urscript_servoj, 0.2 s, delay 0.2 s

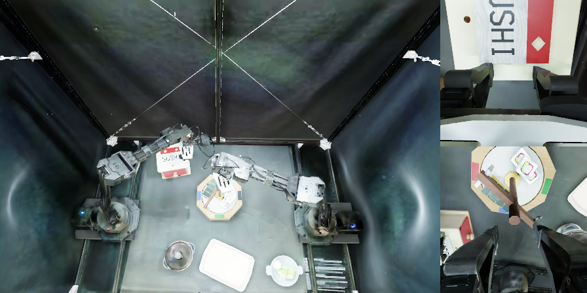R joints -15 24 -40 1 105 152, 115 -11 275, 0 0 -100, -97 -25 0, 41. L joints 44 23 -7 4 80 30, 310 169 122, -2 13 -99, 98 20 1, 47. Camera -206 -10 1247, 44 0 -90, 2 -100 1
servoj([-0.2628, 0.4127, -0.7037, 0.0105, 1.8377, 2.6478]) # right
rq_move(89) # right
servoj([0.7621, 0.3928, -0.1140, 0.0763, 1.3906, 0.5216]) # left
rq_move(66) # left

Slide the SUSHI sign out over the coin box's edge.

servoj([-0.2620, 0.3872, -0.6467, 0.0127, 1.7977, 2.6680]) # right
rq_move(94) # right
servoj([0.7776, 0.3703, -0.0667, 0.0789, 1.3640, 0.5353]) # left
rq_move(64) # left
